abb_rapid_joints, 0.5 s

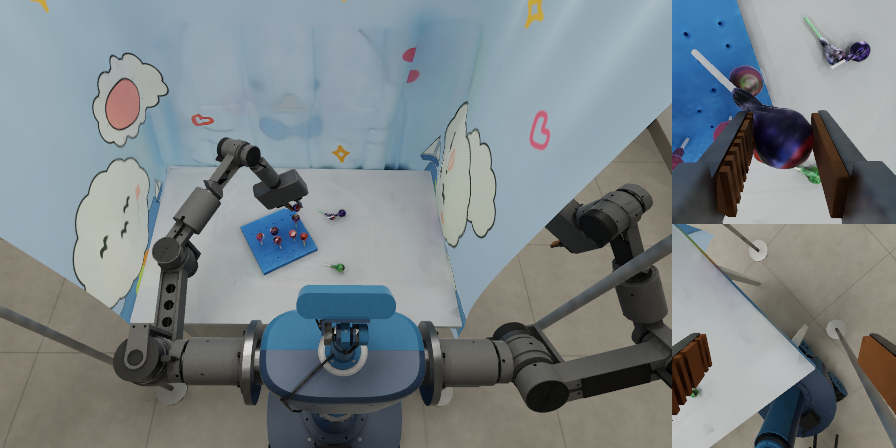R joints 54 19 -100 -70 -121 -100, 300 -494 382, 30 1 -95, -67 -71 -22, 68. L joints -8 87 -31 73 -83 138, 517 134 156, 10 -32 -94, 22 -92 33, 25. Camera -174 26 1229, 50 -2 -86, 0 -100 2
T_ROB_R: MoveAbsJ [54.1,19.2,-100.1,-69.6,-120.9,-99.9], vmax, fine, tool0;
T_ROB_R: g_MoveTo 68.0;
T_ROB_L: MoveAbsJ [-7.6,86.8,-31.1,72.6,-82.8,138.4], vmax, fine, tool0;
T_ROB_L: g_MoveTo 25.3;

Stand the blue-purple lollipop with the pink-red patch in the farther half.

T_ROB_L: MoveAbsJ [-8.2,84.4,-30.7,68.2,-83.8,139.8], vmax, fine, tool0;
T_ROB_L: g_MoveTo 10.5;
